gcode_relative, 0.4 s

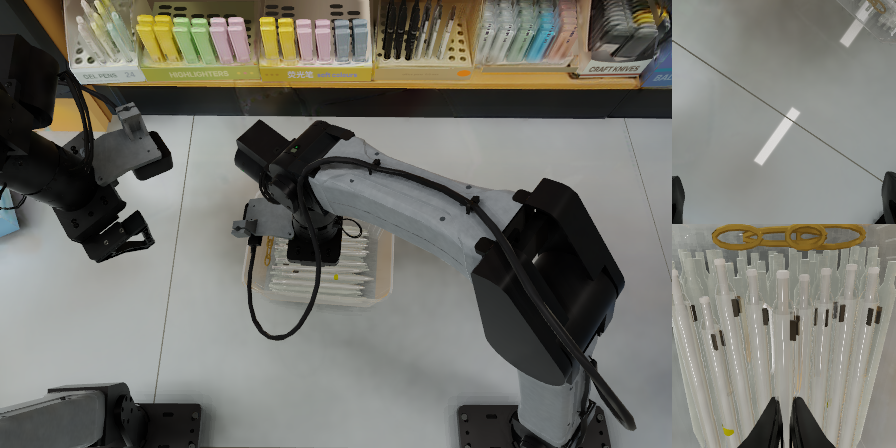R 246 20 72, 1 1 -100, 100 -8 1, 7. L 247 252 193, 13 -20 -97, -81 -59 1, 97. Camera -1 -3 727, 40 0 -92, 0 -100 1

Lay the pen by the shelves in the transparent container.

T1 G91 G1 X0.6 Y-0.6 Z-0.3 A-0.1 B0.1 C0.0 S0.0
T2 G91 G1 X0.0 Y0.0 Z0.0 A0.0 B0.0 C0.0 S98.1
